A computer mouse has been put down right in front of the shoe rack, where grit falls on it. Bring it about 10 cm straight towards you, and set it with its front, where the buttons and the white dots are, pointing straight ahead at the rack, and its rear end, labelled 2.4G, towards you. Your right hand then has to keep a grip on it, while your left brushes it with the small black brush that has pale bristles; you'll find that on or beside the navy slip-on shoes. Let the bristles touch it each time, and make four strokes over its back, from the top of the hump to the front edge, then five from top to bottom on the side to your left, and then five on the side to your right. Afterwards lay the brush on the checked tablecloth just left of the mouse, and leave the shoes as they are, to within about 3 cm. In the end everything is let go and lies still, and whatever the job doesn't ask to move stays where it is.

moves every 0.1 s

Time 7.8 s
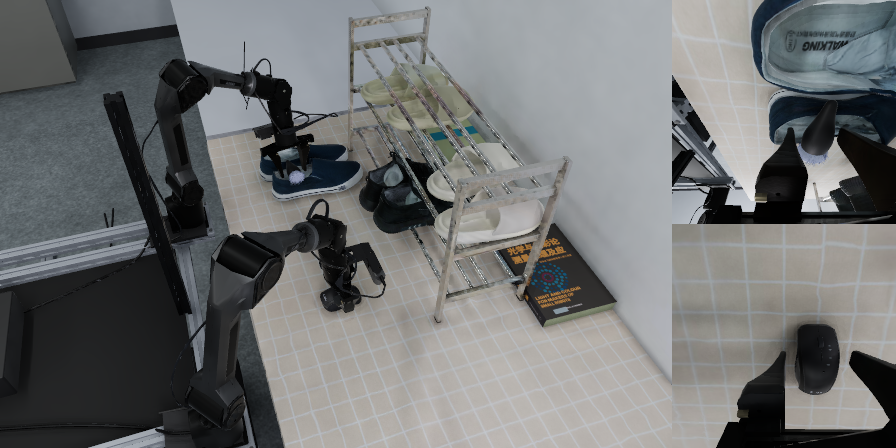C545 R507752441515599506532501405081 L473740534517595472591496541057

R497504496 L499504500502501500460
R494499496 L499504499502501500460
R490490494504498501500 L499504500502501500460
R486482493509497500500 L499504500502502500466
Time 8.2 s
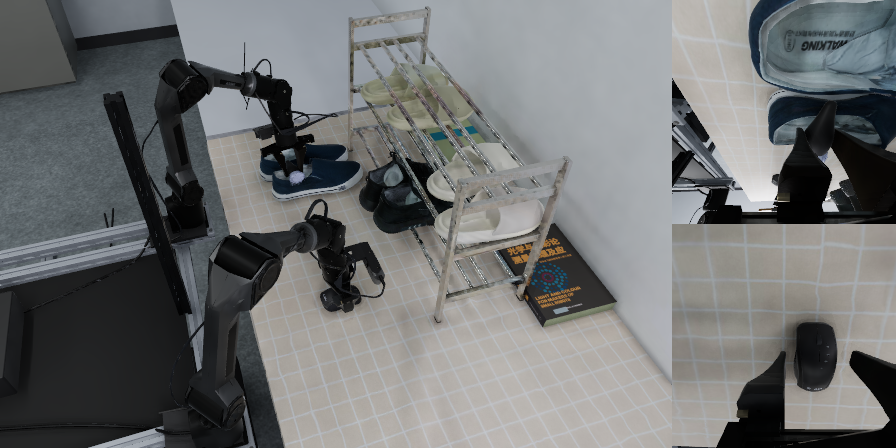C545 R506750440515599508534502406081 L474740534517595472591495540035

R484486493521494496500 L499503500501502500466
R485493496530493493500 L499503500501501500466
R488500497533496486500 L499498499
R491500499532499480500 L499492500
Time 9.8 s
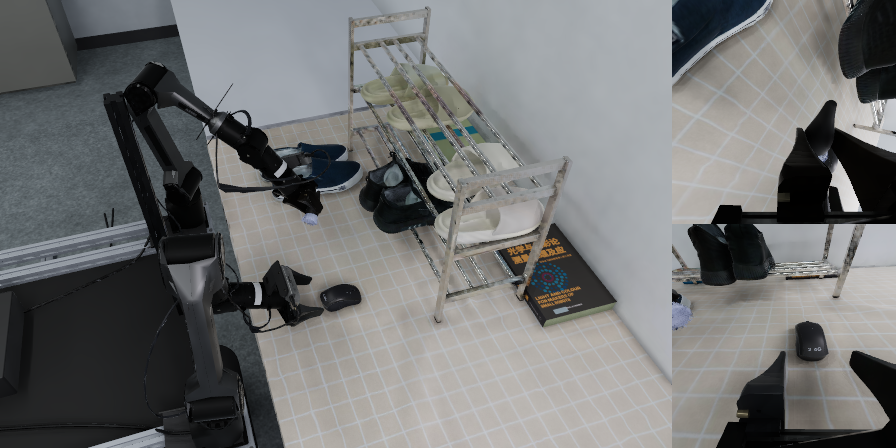C545 R491746437585542531533503406081 L491735490562577487562442448035

R502501496497501497500 L532487424509546465490
R502501496497501498500 L528489424506548468490
R502501496498501498500 L524490424504550471490
R501501497 L516491438501541478490
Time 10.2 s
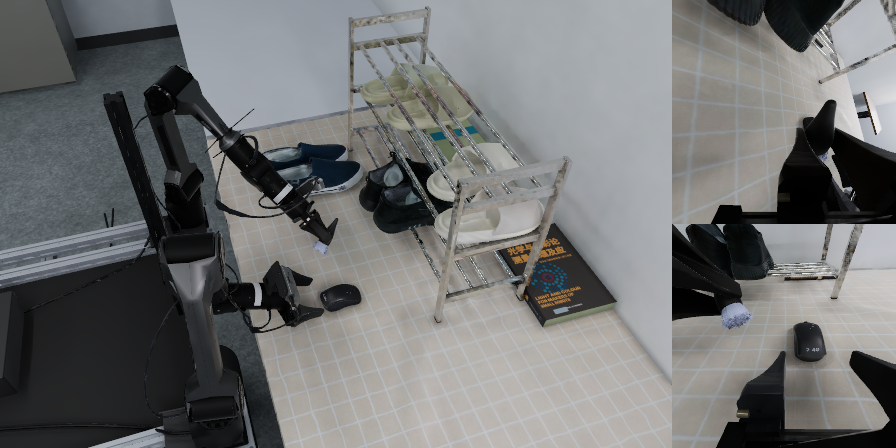C545 R491747436586542530532502405081 L498735466569558456505435424035

R501501498 L512490454499531484490
L511489476498516490490
L510490491499506494490
L509491499499501496490
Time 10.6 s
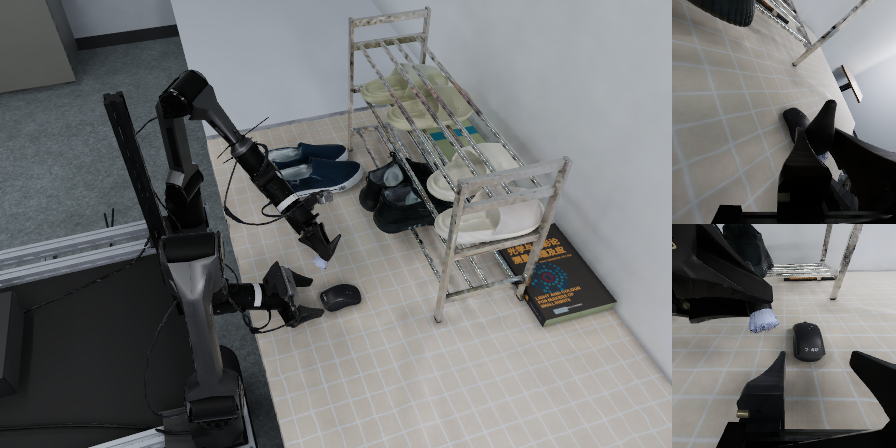C545 R491747436586541529532501405081 L499735457562551441483435426035

L510491501499499497490
L510491501499499497490
L509492501499499497490
L507493501
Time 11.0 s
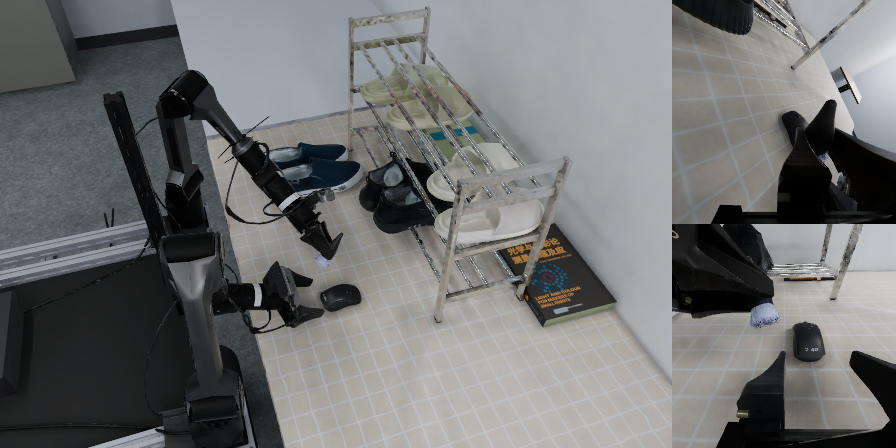C545 R491747436586541529532501405081 L500734457563550441482435426035

L505495501
L503497501
hold
hold
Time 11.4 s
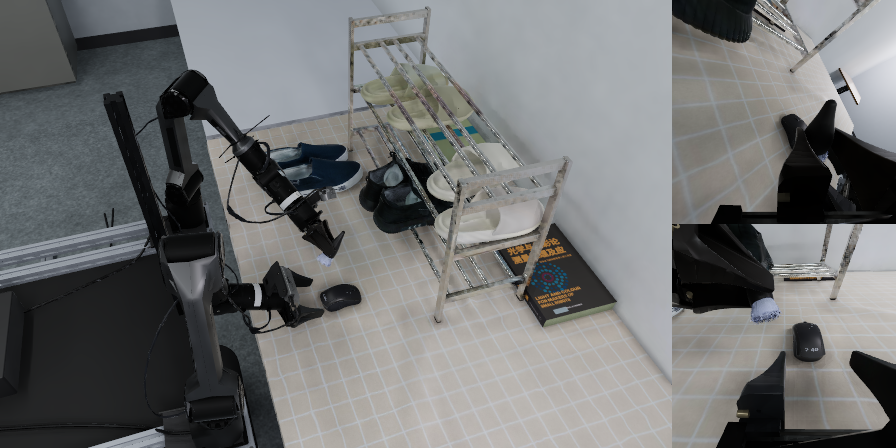C545 R491747436586541529532501405081 L501733457564549441482435426035

hold
R505503502
R510507504
R518513509500500499500
R524517514
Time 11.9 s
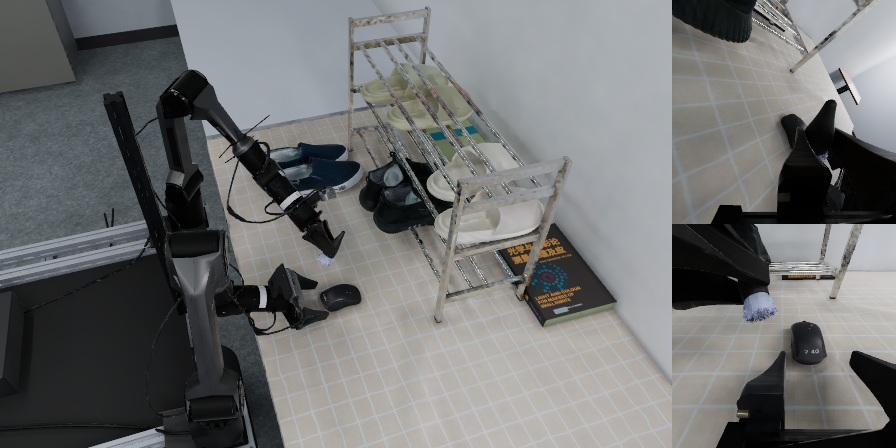C545 R494749436587541528531499405081 L501733457564549441482435426035

R521513514 L502499494501504498490
R515508511501499500500 L504498487502509497490
R507503508501499501460 L508497471504522493490
R503501506501499501460 L510497459505533490490
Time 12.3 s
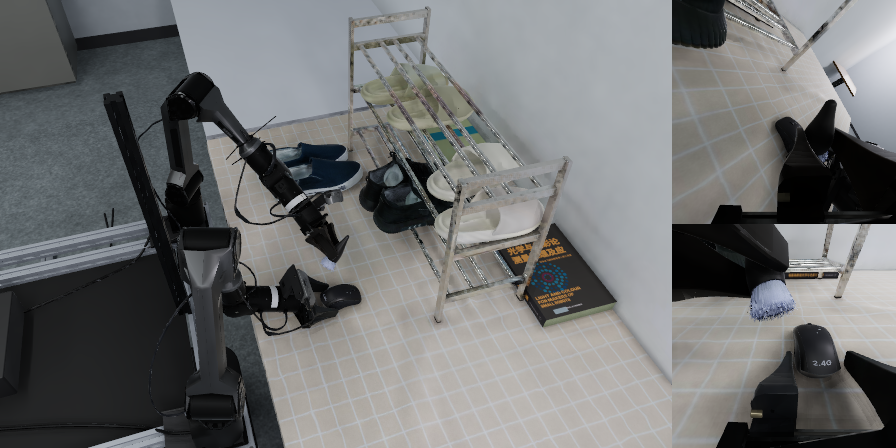C545 R500753438587540528530500405059 L504732451558547434469438428035

R501501505501499501460 L508503458506536489490
R500501504500499501460 L504509462506534491490
R500501504500499501460 L500512476505522494490
R500501504500499501460 L498512487503512497490
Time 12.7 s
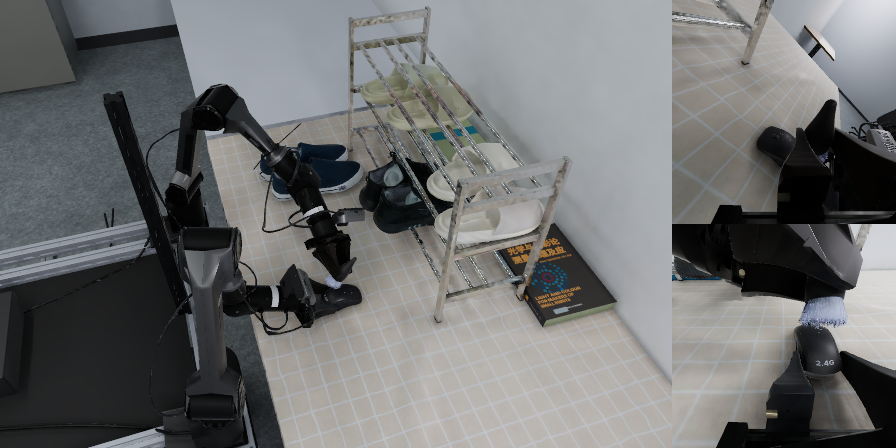C545 R500753439587540528530500405051 L506734440538547420441446441035

R500501503 L498508495502505499490
R499501502 L499504498
hold
hold
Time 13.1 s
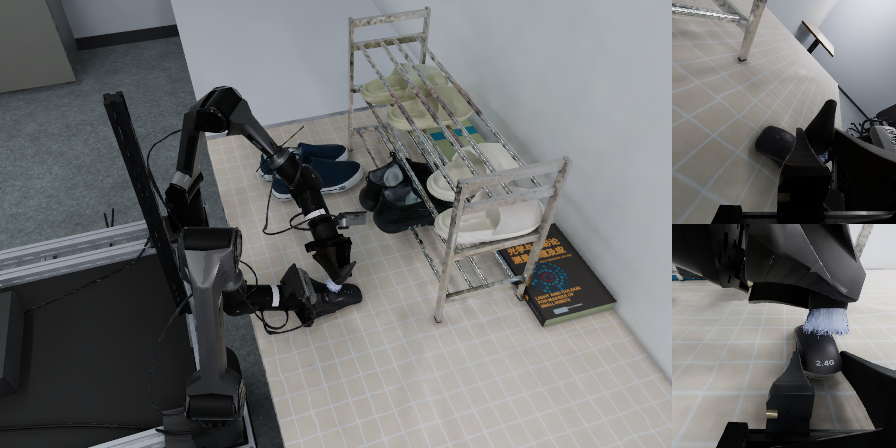C545 R500753439587540528531500405051 L506736440536547419439446442035

hold
L500507500500500501490
L501513500499499503490
L502515500499499503490
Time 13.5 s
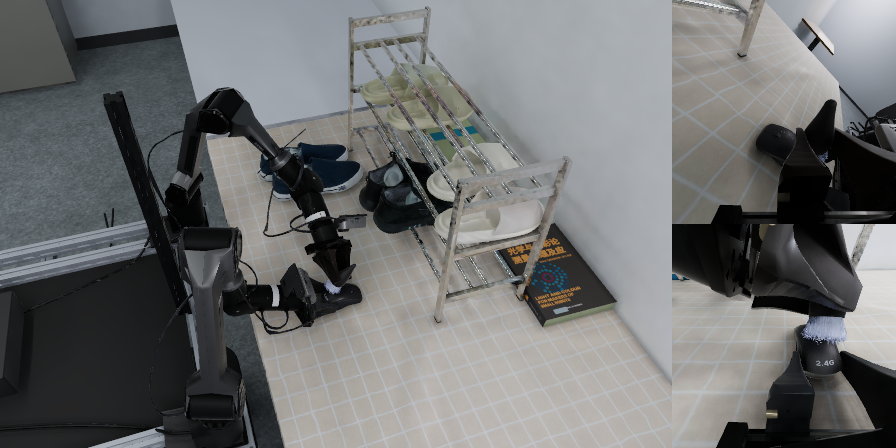C545 R500753439587540528531500405051 L506738439535548419440445442035

L502512500498498503490
L501508501
L501507502
L500507502
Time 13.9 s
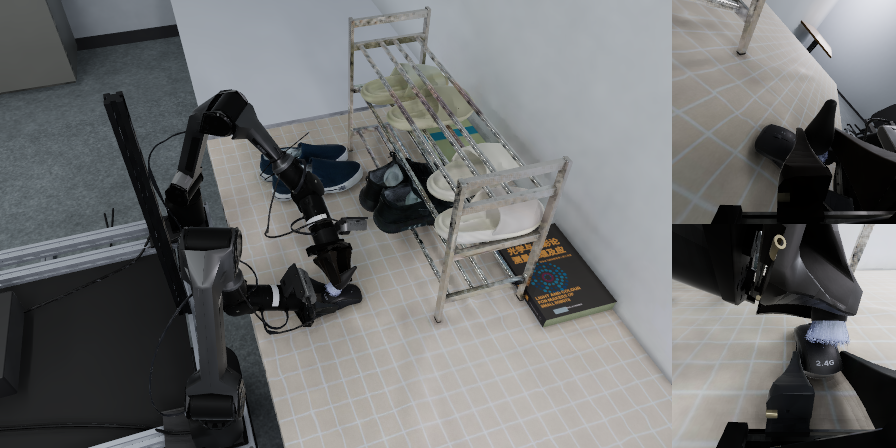C545 R500753439587540528531500405051 L506739439535546418440443443035

L500507502
L500507503
L500507502
L500507502
L500506502
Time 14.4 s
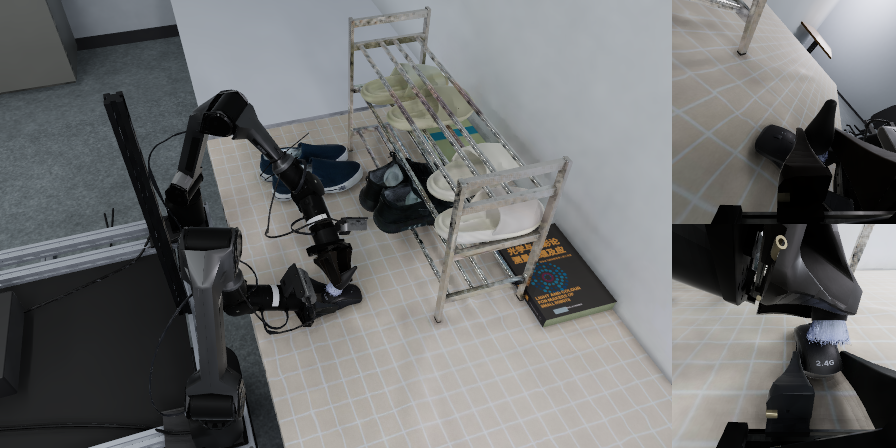C545 R500753439587540528531500405051 L507739439535545418441443443035

L499506502
L499506502
L499506502
L499505502
L499505502
L499504502
L499504501
L499504501
L499503501
L499503501
L499503501
L499503501
L499503501
L499503501
L499503501
L499503501
L499502501
L500502501
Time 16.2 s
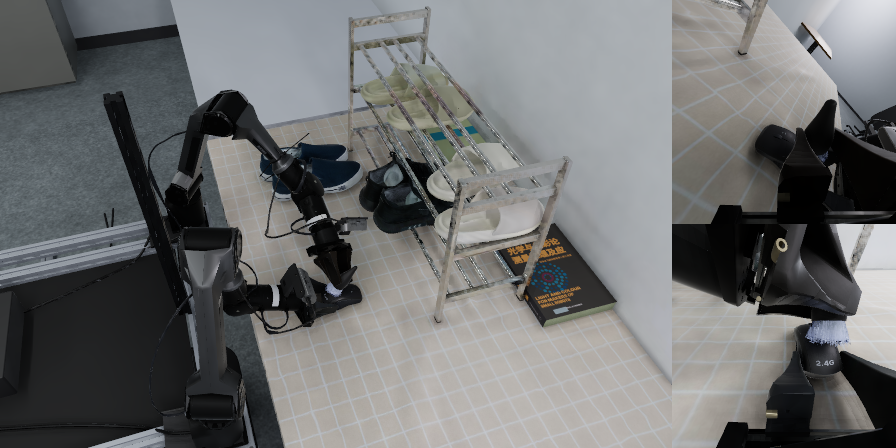C545 R500753439587540528531500405051 L507739439535545418441442443035

L500502501
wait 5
L510501504505500490490
L521501508509501479490
L529507511511500471490
L536513515512498469490
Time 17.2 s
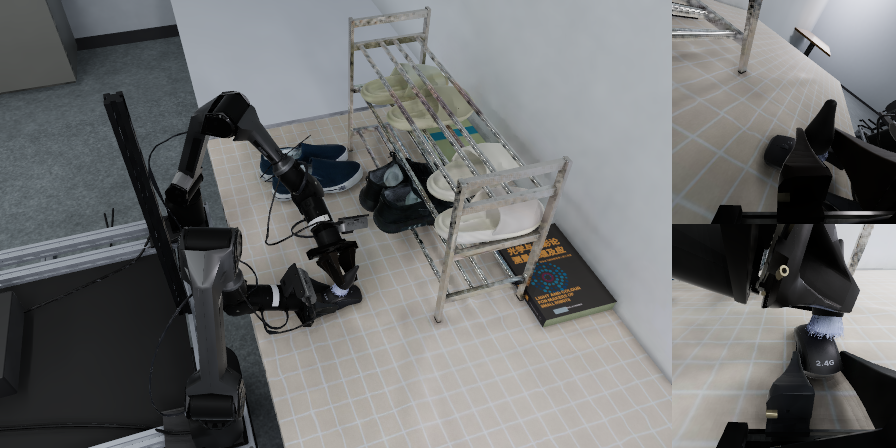C545 R500753439587540528531500405051 L510739439541542419429459442035

L537521516513497467490
L500500500500500500490
L500500500500500500490
L497499499498499505490
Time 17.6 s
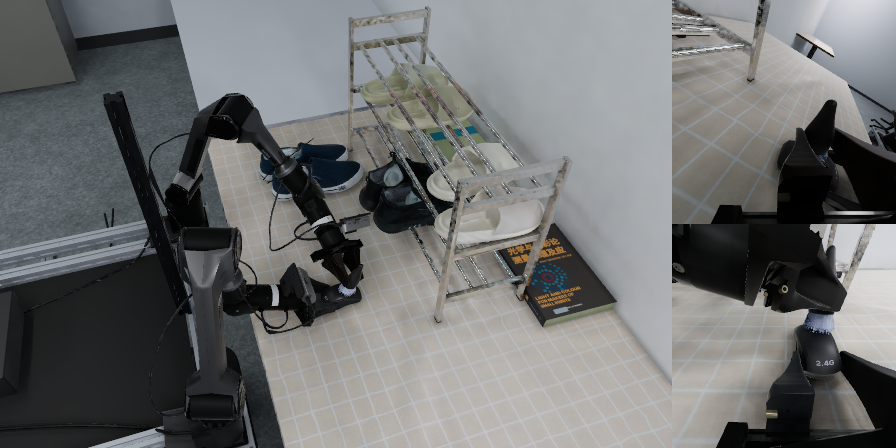C545 R500753440587540529532500405051 L513740441544541420429463441035

L498498498
L498498498
L498497498
L496497496504500489490
L494497495509500478490
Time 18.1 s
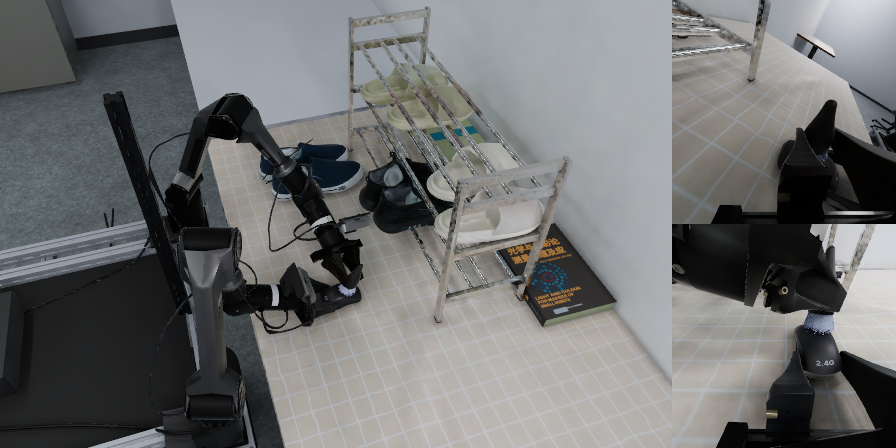C545 R500753440587541529532500405051 L512740441547541421427467440035

L500498497508501479490
L508500501504502487490
L513503504501503494490
L517505506500503496490
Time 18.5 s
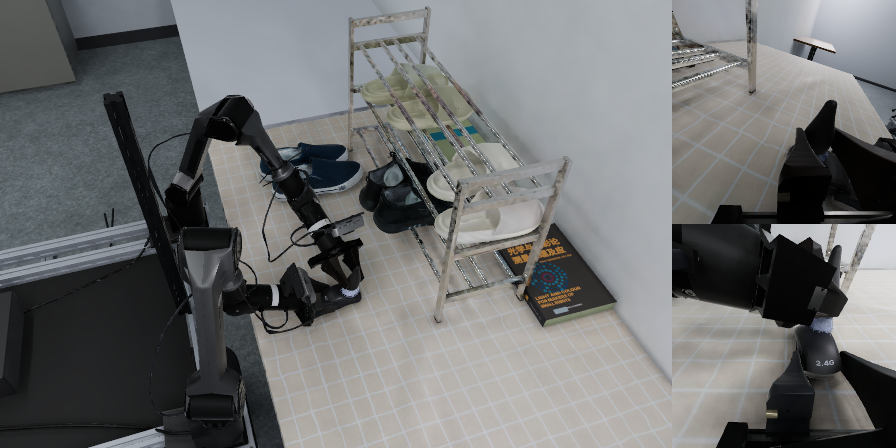C545 R500753440587541529532500405051 L513741440550537422421482441035

L520511508501502495490
L522517510502502494490
L513495508500505501490
L502470504496510509490
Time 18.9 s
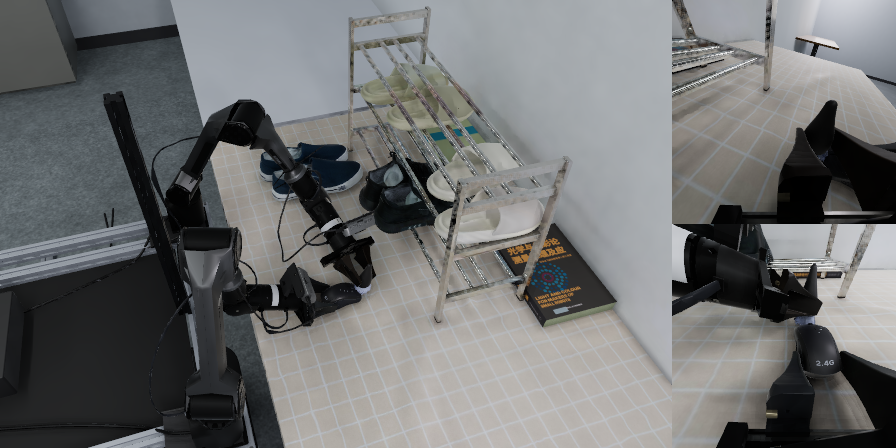C545 R500753440587541529532500405051 L520745446549540423421484441035

L469461486486515523490
L441458471477518533490
L446459466478516524490
L458465468483515512490
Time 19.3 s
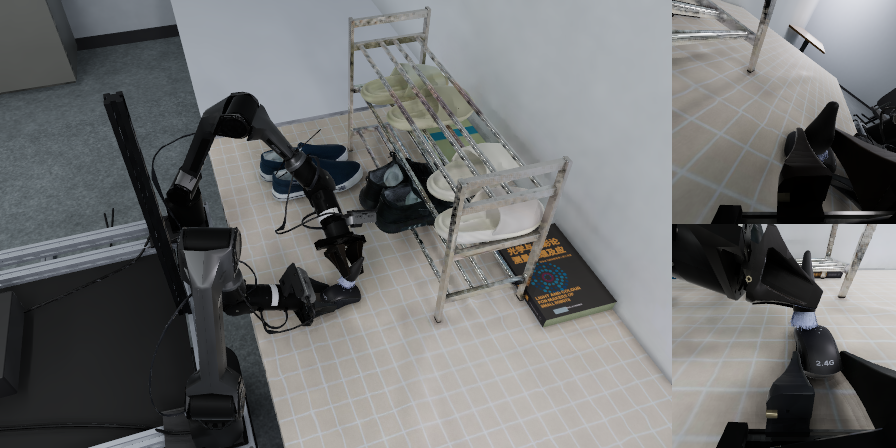C545 R500753440587541529532500405051 L512740446533541415427453450035

L473474475490512502490
L480478478492510499490
L482479479493509499490
L483479480493509499490
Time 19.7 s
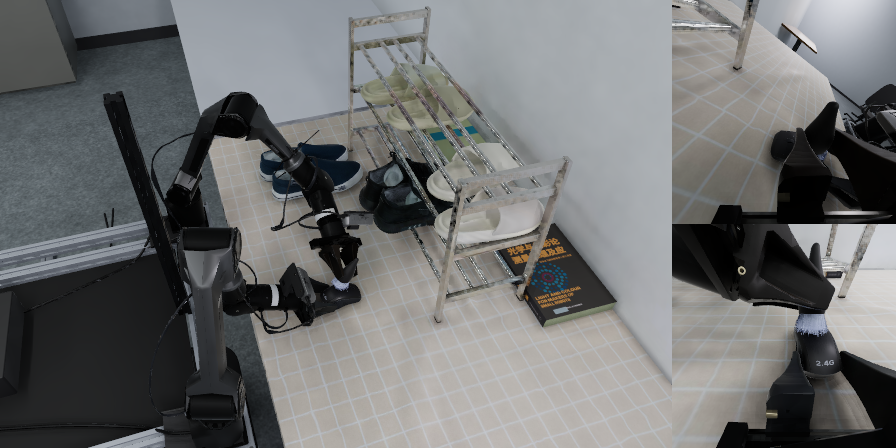C545 R500753440587541529532500405051 L509739444529539413426451454035

L487482484494507499490
L491484489495505499490
L498485494496502498490
L505485500497499497490
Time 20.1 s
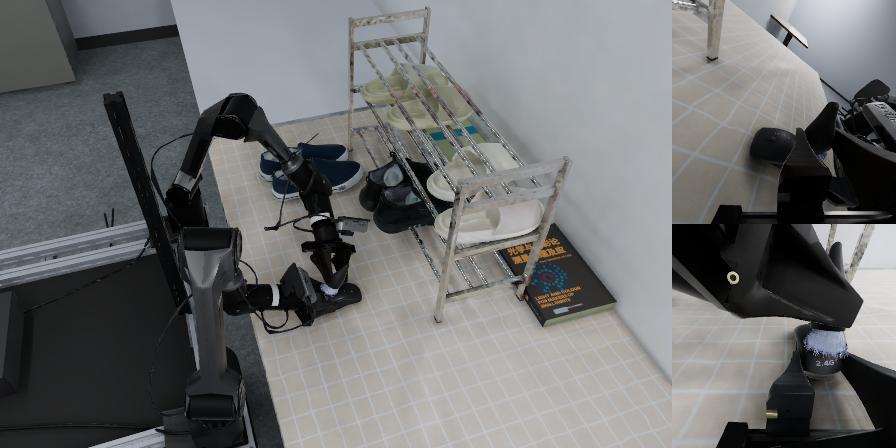C545 R500753440587541529531500405051 L503738439521538410424448461035

L508485502497498497490
L508487502497498497490
L507489501498498497490
L507492501498499498490
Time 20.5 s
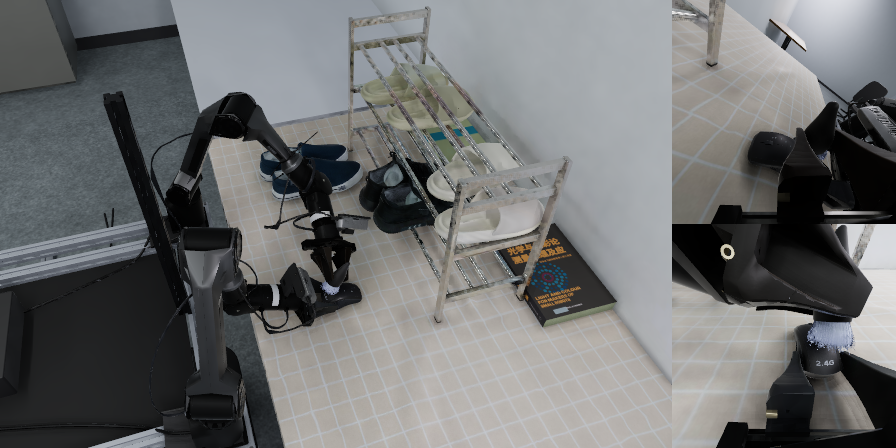C545 R500753440587541529531500405051 L503736439522536409424448461035

L505495501
L503498501
hold
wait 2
L501512503499501504490
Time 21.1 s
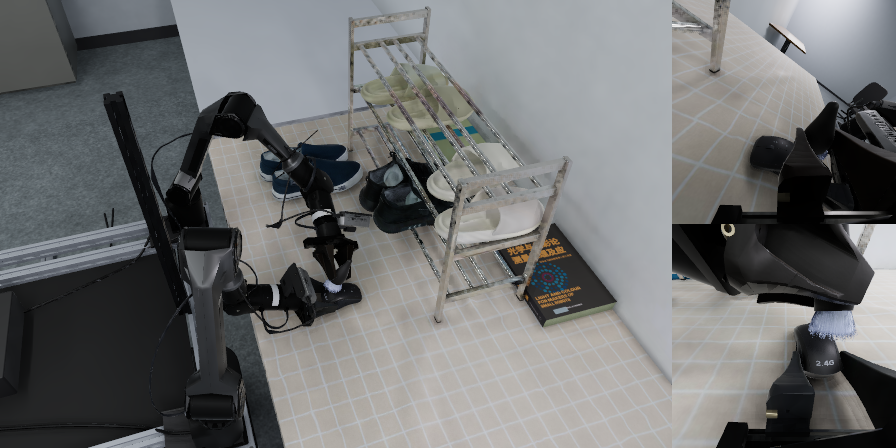C545 R500753440587541529531500405051 L505735439523534409423449462035

L502523507497502509490
L505521507503498497490
L507515506510494484490
L510510504514492475490
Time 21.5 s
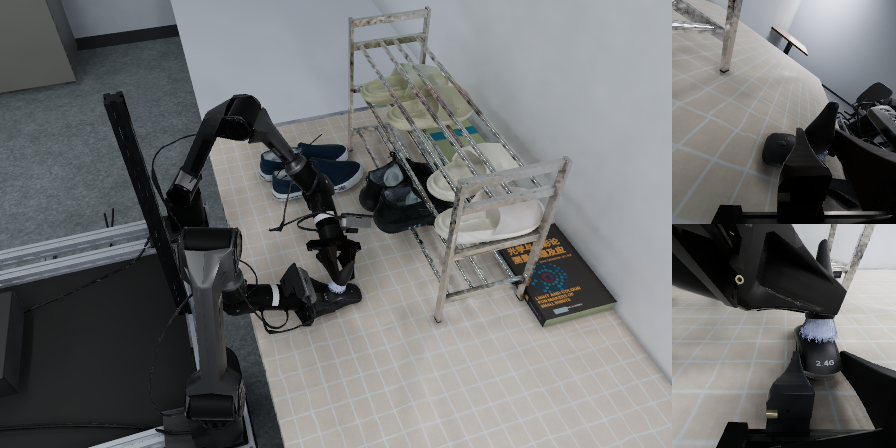C545 R500753440587541529531500405051 L507738441528534410421455458035

L512512505516490473490
L517513507513490480490
L521513509510490487490
L527522511507489494490
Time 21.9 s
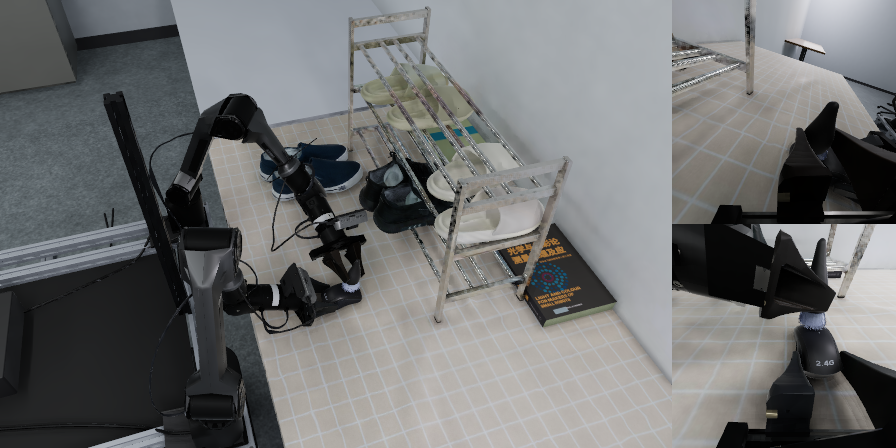C545 R500753440587541529531500405051 L513739443544535418418479447035

L531533512506489497490
L516509507504494502490
L498479503503499507490
L463471491491514525490
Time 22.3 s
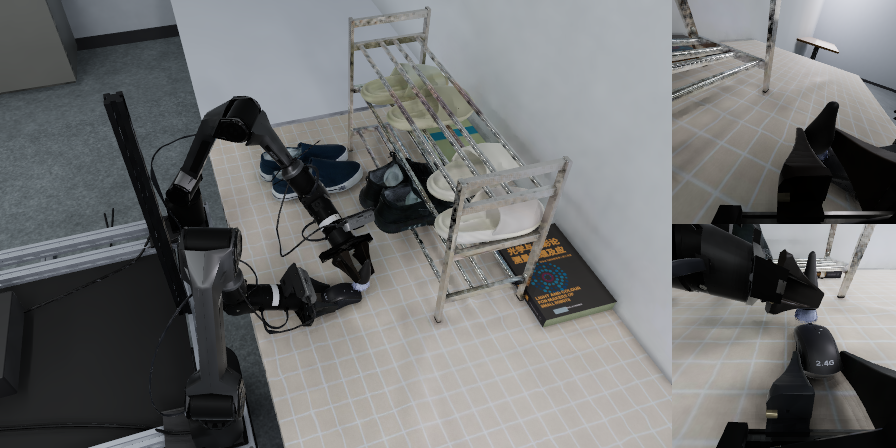C545 R500753440587541529531500405051 L518740445549538421422478441035

L437473482479527540490
L450500485482522535490
L474521492490512523490
L499524500503500499490
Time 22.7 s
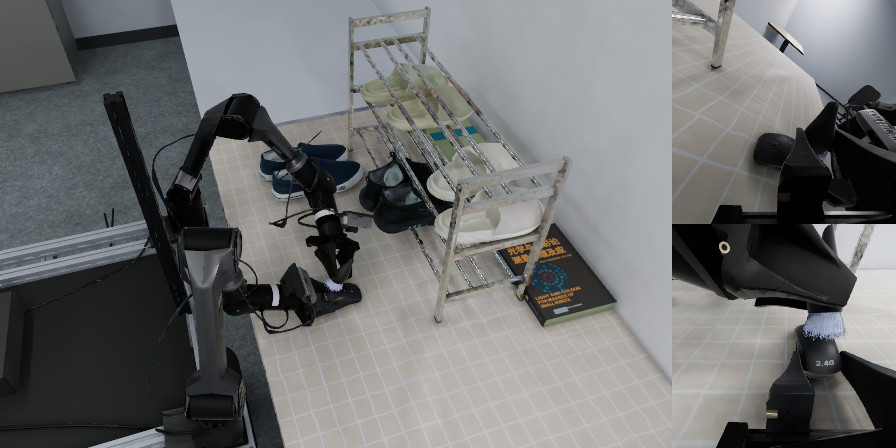C545 R500753440587541529531500405051 L505736441521533408424446464035

L508516503511494483490
L512510505514491474490
L513512505515489473490
L517513507512489480490
